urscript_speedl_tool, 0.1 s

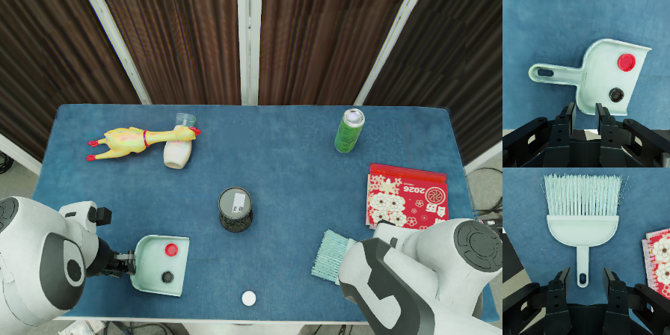R 282 788 86, -3 100 3, 39 -1 92, 39. L -288 781 80, 20 97 -11, 97 -19 12, 25. Camera 873, -1 93 38, 100 1 0

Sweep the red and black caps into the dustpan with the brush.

speedl(in_tool([0.017, 0.031, -0.077, 0.00, 0.00, 0.00]), a=5) # right
rq_move(139) # right
speedl(in_tool([0.027, 0.020, -0.083, 0.00, 0.00, 0.00]), a=5) # left
rq_move(179) # left
